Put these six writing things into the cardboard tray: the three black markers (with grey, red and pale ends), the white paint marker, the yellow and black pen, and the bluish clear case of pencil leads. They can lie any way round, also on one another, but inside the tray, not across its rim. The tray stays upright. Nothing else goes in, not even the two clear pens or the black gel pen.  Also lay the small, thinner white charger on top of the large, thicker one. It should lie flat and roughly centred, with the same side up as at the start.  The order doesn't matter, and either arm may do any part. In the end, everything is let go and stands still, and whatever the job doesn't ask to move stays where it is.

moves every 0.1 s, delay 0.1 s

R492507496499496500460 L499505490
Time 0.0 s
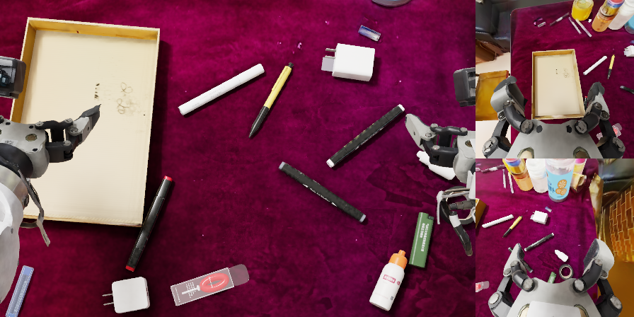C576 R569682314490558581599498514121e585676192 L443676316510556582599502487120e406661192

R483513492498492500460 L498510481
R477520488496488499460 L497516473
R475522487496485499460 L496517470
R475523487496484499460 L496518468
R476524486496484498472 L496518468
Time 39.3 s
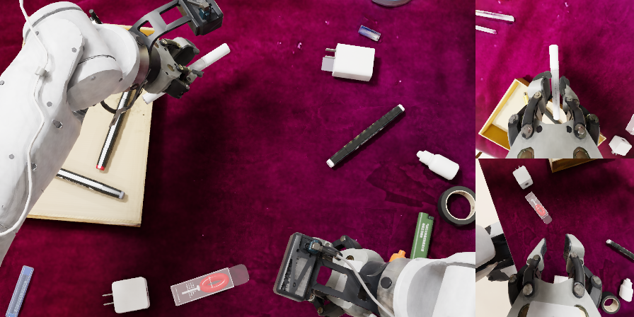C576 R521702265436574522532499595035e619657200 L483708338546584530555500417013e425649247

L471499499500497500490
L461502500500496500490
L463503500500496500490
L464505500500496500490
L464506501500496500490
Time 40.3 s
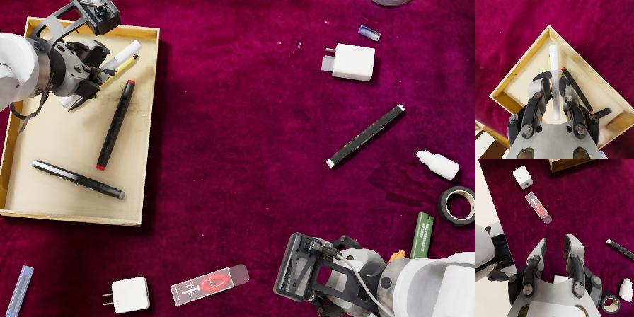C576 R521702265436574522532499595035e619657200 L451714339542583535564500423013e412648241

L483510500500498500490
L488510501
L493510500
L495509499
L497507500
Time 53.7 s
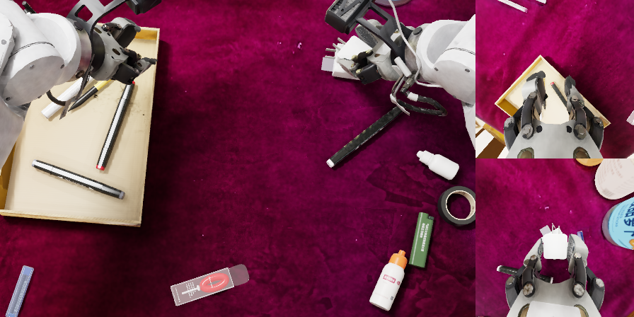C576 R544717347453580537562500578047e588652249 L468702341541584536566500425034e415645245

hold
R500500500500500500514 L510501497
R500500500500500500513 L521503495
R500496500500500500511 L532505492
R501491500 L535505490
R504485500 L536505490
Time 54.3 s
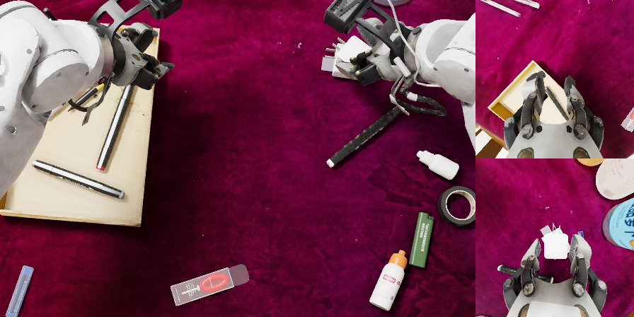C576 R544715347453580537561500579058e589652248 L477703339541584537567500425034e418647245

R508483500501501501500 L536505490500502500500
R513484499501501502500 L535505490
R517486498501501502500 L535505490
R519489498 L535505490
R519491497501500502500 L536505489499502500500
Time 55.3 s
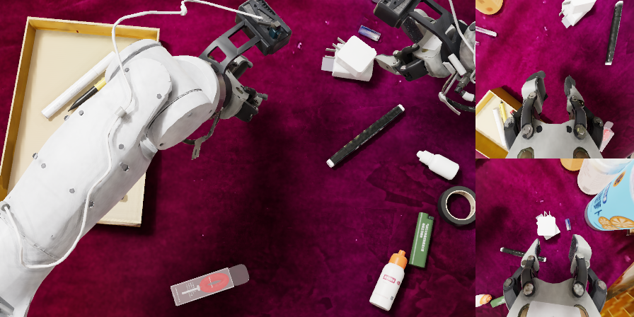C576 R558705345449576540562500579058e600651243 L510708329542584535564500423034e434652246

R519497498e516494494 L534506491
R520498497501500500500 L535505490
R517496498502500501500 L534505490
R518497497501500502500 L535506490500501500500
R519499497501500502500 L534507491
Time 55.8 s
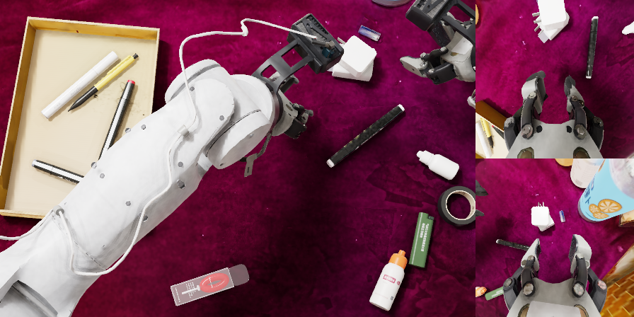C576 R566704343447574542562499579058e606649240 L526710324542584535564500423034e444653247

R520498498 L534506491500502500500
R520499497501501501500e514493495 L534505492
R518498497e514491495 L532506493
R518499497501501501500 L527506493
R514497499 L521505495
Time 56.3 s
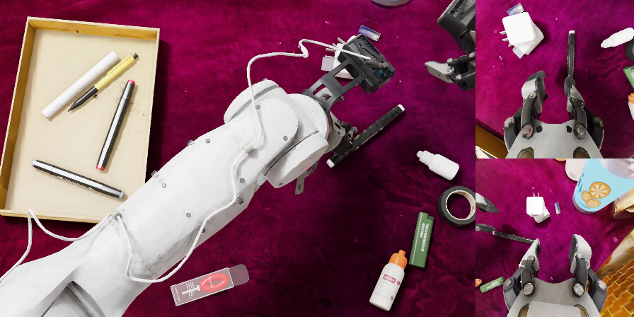C576 R574703342446572544562499578058e611647238 L542714319543584534563499422034e455653246

R512499498 L516505497
R509499498 L513505498
R507499499 L510505498
R506500499e507492500 L509503499
R506499499e507491501 L508503499
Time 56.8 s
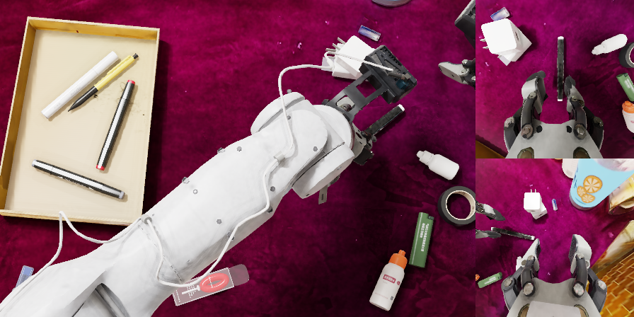C576 R577703341445571544562500578058e613646237 L547717317543584534563499422034e461652246

R508499500 L507502499
R506498500 L507503499
R505498500 L507503499
R504499500 L505501500
R502499500 L503499501
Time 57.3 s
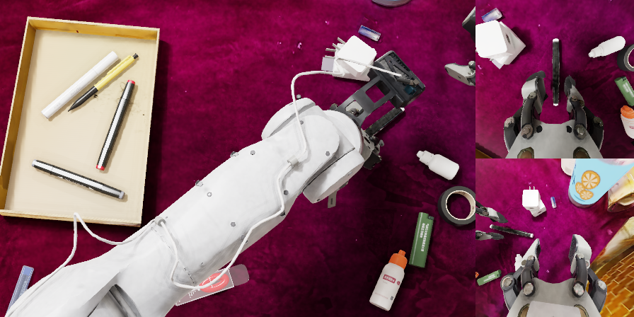C576 R580703341446572544563500578058e615644237 L550719317543584534563499422034e463652246

R502499500e504495501 L502498501
R501499500e504495501 L502498501
R502498501 L502499501
R501498501 L501499501
hold
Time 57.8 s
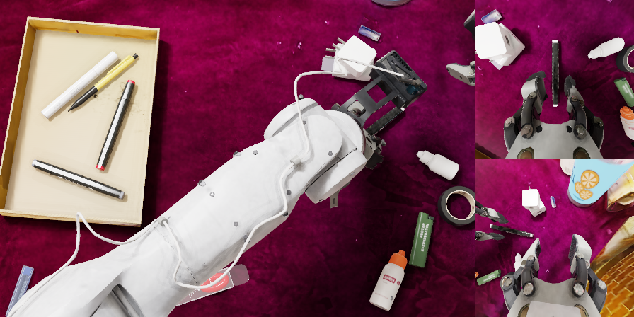C576 R580702341446571544563500578058e615643237 L550719317543584534563500422034e464651246

hold
hold
hold
hold
hold
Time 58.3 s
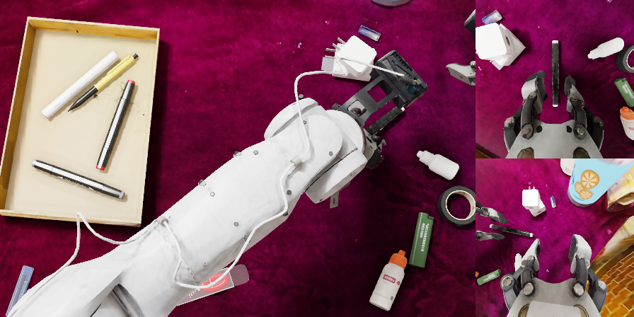C576 R580702341446571544563500578058e615643237 L550718317543584534562500422034e464651246

hold
L500504500
L501508500
L501510499
L501509498
L501509499
L501509498
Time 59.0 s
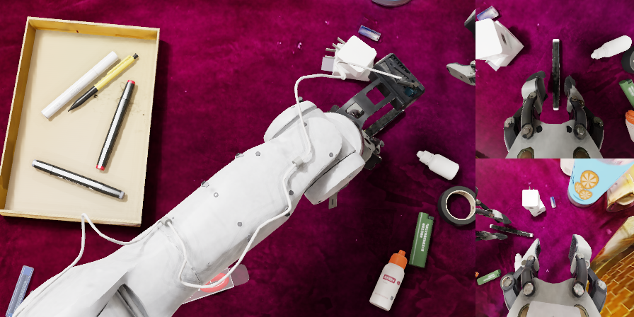C576 R580702341446571544563500578058e615643237 L551722317543583534563500422034e465651245

L501509498
L501506498
L500503498
hold
hold
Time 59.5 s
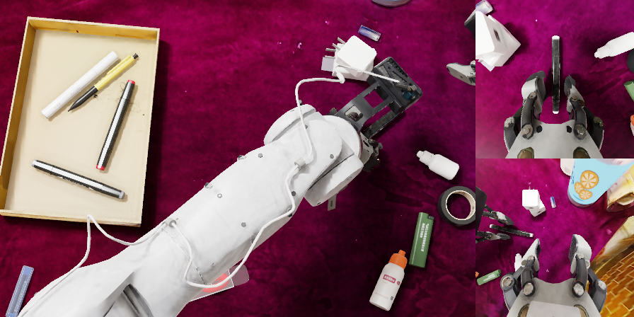C576 R580702341446571544563500578058e615643237 L551724317543584534562500422034e466651245

L500501499
L500501499
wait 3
L501501499500500500466
L501501499500500500466
L501500500500500500478
L500500500500500500487
L500500500500500500487
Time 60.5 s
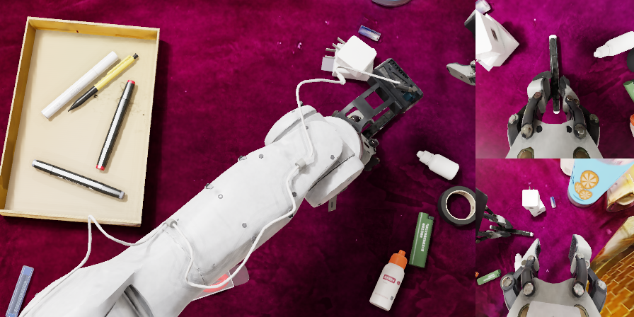C576 R580702341446571544563500578058e615643237 L551724317543584534562500422014e465651245

L500500500500500500487
L494489500500498500490
L489478501
L479476502501496499490
L471479502501495499490
L478488500500496500490
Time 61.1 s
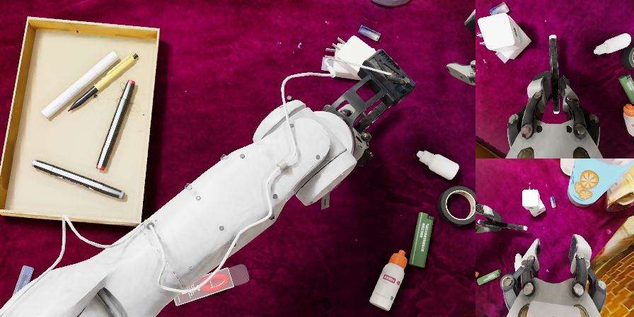C576 R580702341446571544563500578058e615643237 L543717317541584536566500425014e457654245

L477490501500496500490
L471490500500495499490
L462492502500494500490
L464493500500494500490
L465494500500494499490
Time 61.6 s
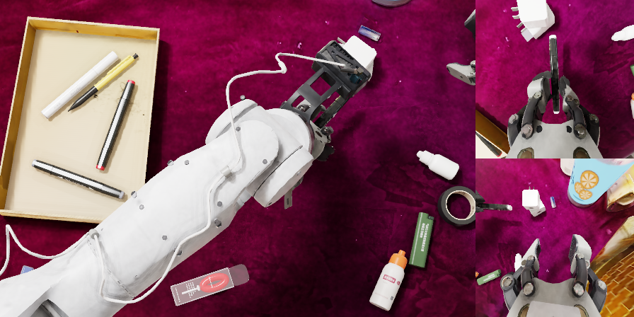C576 R580702341446571544563500578058e615643237 L528712318537584540572501431014e444657242

L464495500500494499490
L463496501500494500490
L464496501500494500490
L463497501500494500490
L463498500500494500490
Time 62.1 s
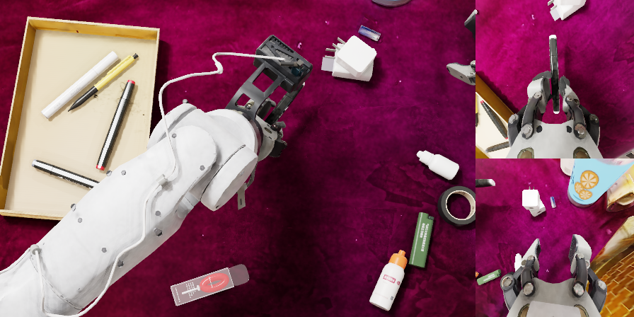C576 R580702341446571544563500578058e615643237 L511710319534584543579500438014e432659238

L463499500500494500490
L464499500500494500490
L463499501500494500490
L463499500500494500490
L462499500500494500490
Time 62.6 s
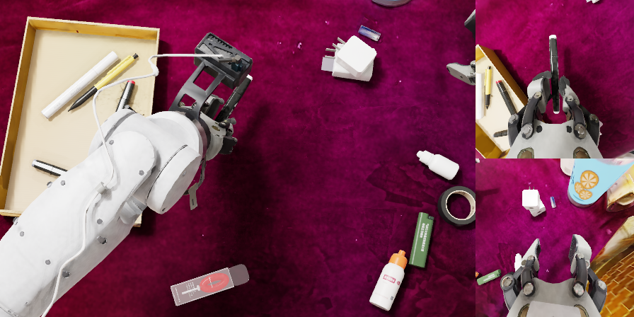C576 R580702341446571544563500578058e615643237 L493710319529584546585500447014e421659232

L463500501500494500490
L463500501500494500490
L463501501500494500490
L463502501500494500490
L463502500500494500490
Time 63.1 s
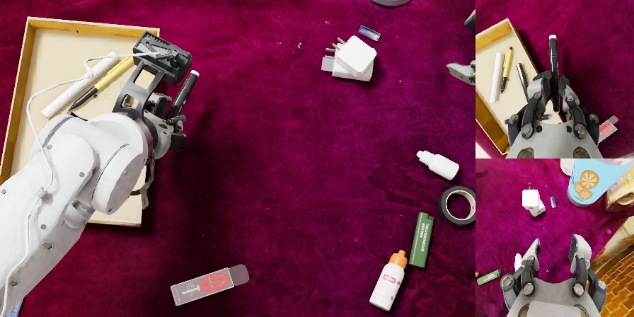C576 R580702341446571544563500578058e615643237 L475711320524584549589500455014e412658227

L463504500500494500490
L463505501500494500490
L466507500500494500490
L471508500500495500490
L477508499500496500490
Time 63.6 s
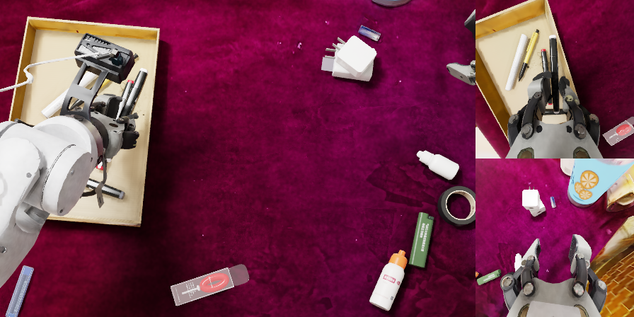C576 R580702341446571544563500578058e615643237 L458713321520584551593500464014e406656222

L483509500
L488510500
L491510500499498500490e503504496
L492508500e503504496
L495506500
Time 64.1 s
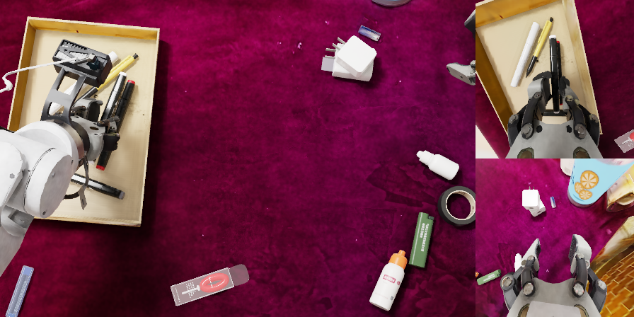C576 R580702341446571544563500578058e615643237 L453718321518584551594500467014e405656219

L495506500
L495505500
L494506500500499500490
L495504500
L497502500
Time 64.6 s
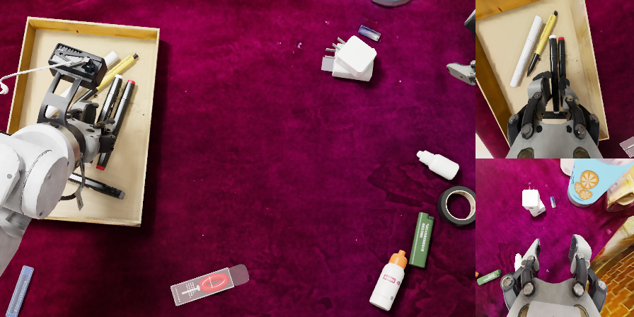C576 R580702341446571544563500578058e615643237 L451720321518584552595500468014e405657219

hold
hold
hold
L499499500500500500522
L499499500500500500522
L500499500500500500518
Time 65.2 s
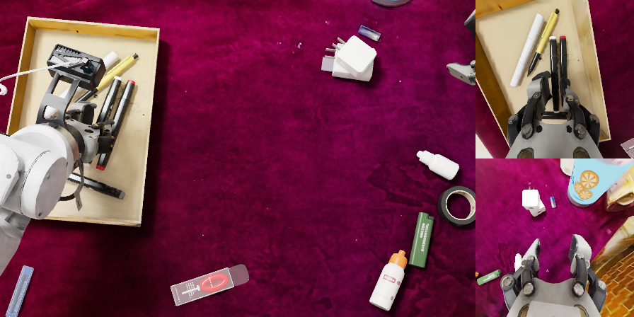C576 R580702341446571544563500578058e615643237 L450720322518584552595500468030e405657218

L500500500500500500505
hold
hold
hold
L498490494
L496480489
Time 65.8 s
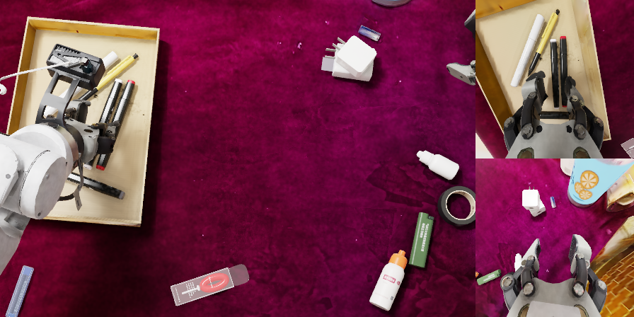C576 R580702341446571544563500578058e615643237 L450719320518584551595500468035e404656217

L491479480500499500500
L488483471499498501500
L492493478
L493495479
L490495473
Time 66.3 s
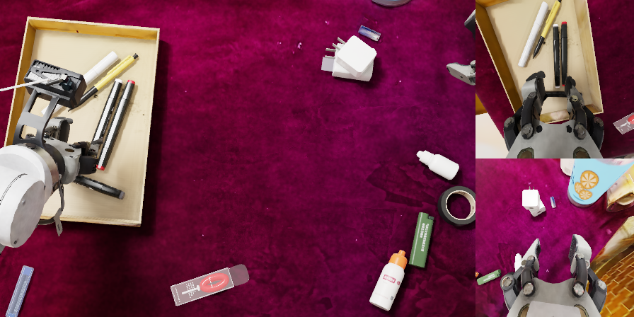C576 R580702341446571544563500578058e615643237 L446712310516585551595500469035e396652209

L486496467499499500500
L486498465498499500500
L486500465498499501500
L486500466
L487501466498499501500
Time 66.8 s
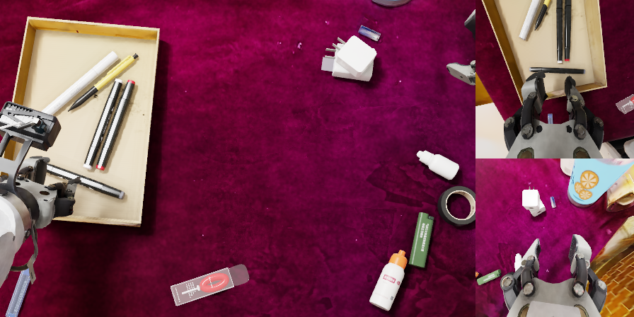C576 R580702341446571544563500578058e615643237 L439710294515586550596500471035e388643197

L486502465
L487503465498499500500
L487504464
L486504465498499501500e492475476
L486505464498498501500e494475477
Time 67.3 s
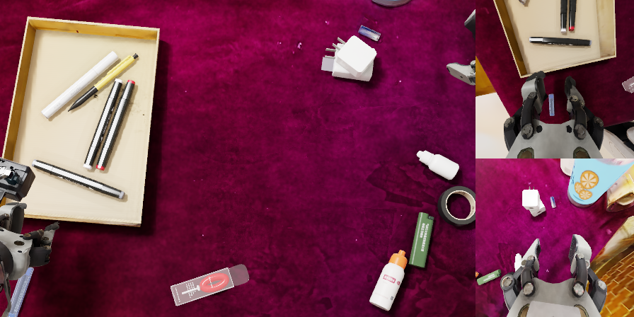C576 R580702341446571544563500578058e615643237 L432711278514587548596500472035e382631186

L488507467
L489508471498499501500
L491507476
L494508483
L496509488
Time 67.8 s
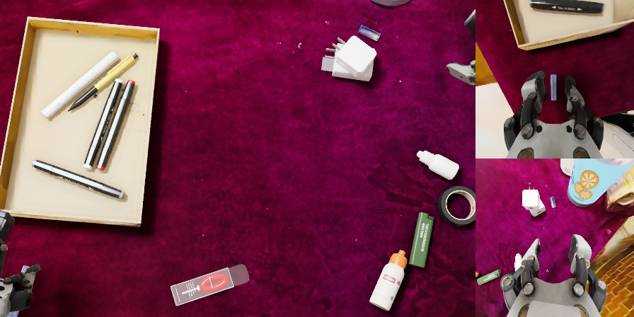C576 R580702341446571544563500578058e615643237 L426714266513588547597500474035e380623178

L497509491
L497507493
L497507494499499500500
L497506494
L498506494
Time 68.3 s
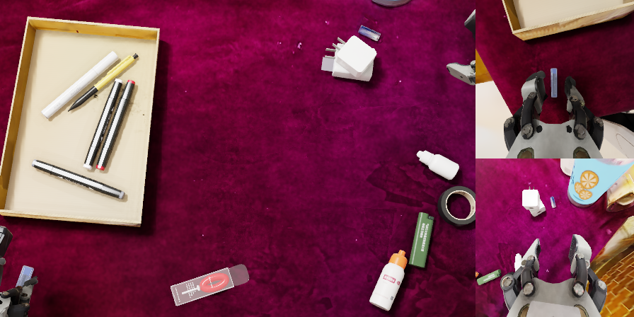C576 R580702341446571544563500578058e615643237 L425718263512588546597500474035e380622176

L498506494
L499505496
L500503497
hold
hold
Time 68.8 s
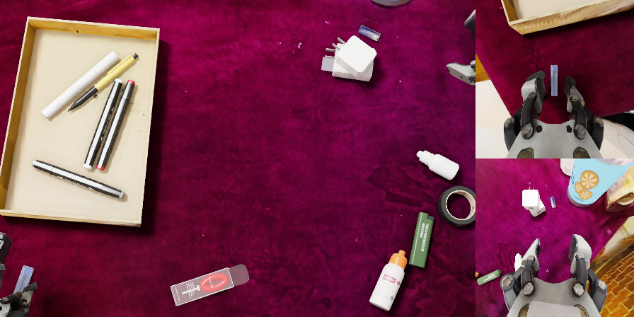C576 R580702341446571544563500578059e615643237 L424719261512588546597500474035e381622175

hold
L499505500
L499509499
L500510500
L500508501
L500507501
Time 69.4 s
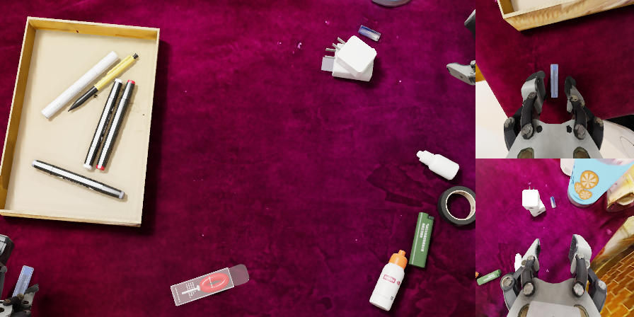C576 R580702341446571544563500578059e615643237 L424723261512588546597500475035e381624175

L500507501
L500507501
L500504501
hold
hold
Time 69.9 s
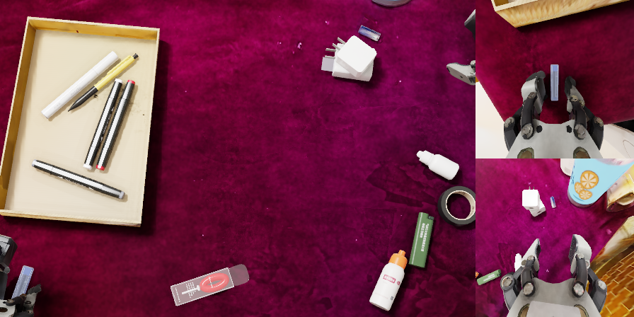C576 R580702341446571544563500578059e615643237 L424725261512588546597500475035e382626175

hold
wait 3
L500500500500499500465
L500500500500499500465
L500500500500500500478
L500500500500500500488
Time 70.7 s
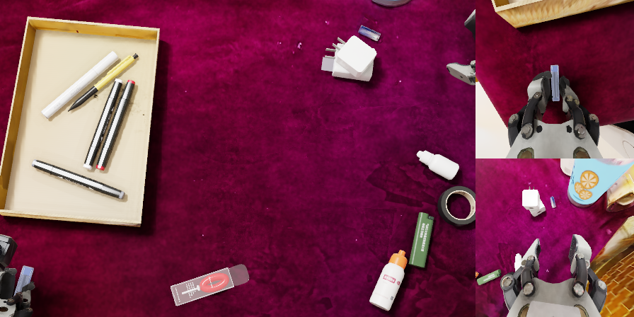C576 R580702341446571544563500578059e615643237 L424725261512588546597500475013e382625176

L500500500500500500488
L500500500500500500488
L500488503500501500490
L501476505500502500490
L503468518500504501490
L505468527500505501490
L506474537501505500490
